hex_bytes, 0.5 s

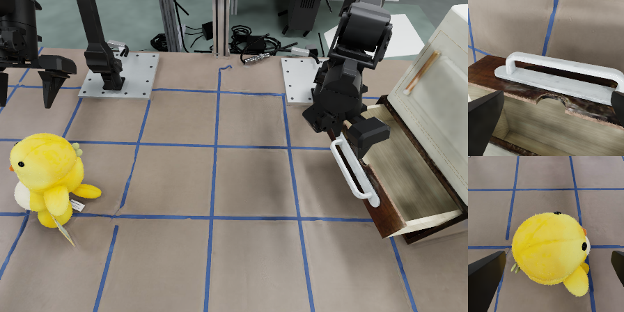R -407 404 386, -1 67 -74, -100 0 1, 86. L 271 454 342, 33 90 -29, -19 37 91, 86. Camera 690, 4 83 55, 100 -4 0

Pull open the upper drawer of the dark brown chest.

done
